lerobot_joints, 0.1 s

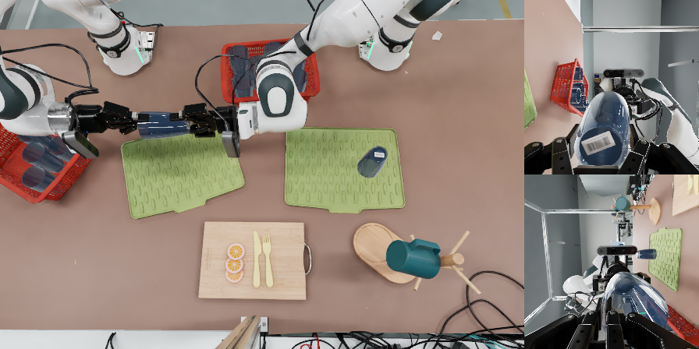R joints 7 4 -10 -137 87 89 -51, 463 -268 331, -1 100 -3, 0 -3 -100, 8. L joints -24 41 -33 -92 -119 141 62, 458 -197 296, 6 -100 -1, 0 -1 100, 65. Camera 891 64 1040, -35 -3 -93, 0 100 -3
{"right_j1.pos": 7.0, "right_j2.pos": 3.9, "right_j3.pos": -10.2, "right_j4.pos": -136.8, "right_j5.pos": 86.8, "right_j6.pos": 88.8, "right_j7.pos": -51.1, "right_grip.pos": 9, "left_j1.pos": -24.3, "left_j2.pos": 40.8, "left_j3.pos": -32.6, "left_j4.pos": -92.3, "left_j5.pos": -119.3, "left_j6.pos": 140.6, "left_j7.pos": 62.3, "left_grip.pos": 73}

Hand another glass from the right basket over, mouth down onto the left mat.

{"right_j1.pos": 7.2, "right_j2.pos": 3.9, "right_j3.pos": -10.0, "right_j4.pos": -136.8, "right_j5.pos": 86.7, "right_j6.pos": 88.7, "right_j7.pos": -50.9, "right_grip.pos": 0, "left_j1.pos": -24.4, "left_j2.pos": 40.8, "left_j3.pos": -32.6, "left_j4.pos": -92.2, "left_j5.pos": -119.3, "left_j6.pos": 140.8, "left_j7.pos": 62.3, "left_grip.pos": 27}
